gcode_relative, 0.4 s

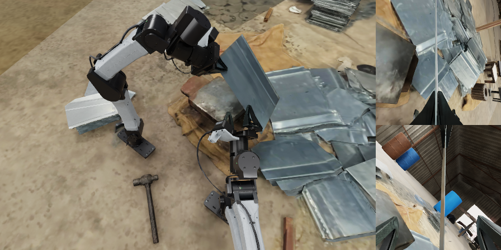R 190 -114 354, 77 55 33, 12 -63 77, 85. L 237 -10 453, 65 -51 -56, 11 -67 73, 2. Camera -238 -241 886, 45 35 -82, 62 -79 0

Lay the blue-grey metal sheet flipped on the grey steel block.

T1 G91 G1 X1.4 Y-0.3 Z0.7 A-0.6 B0.5 C0.0 S89.8
T2 G91 G1 X-7.0 Y15.6 Z4.6 A-0.3 B-0.3 C1.0 S0.0
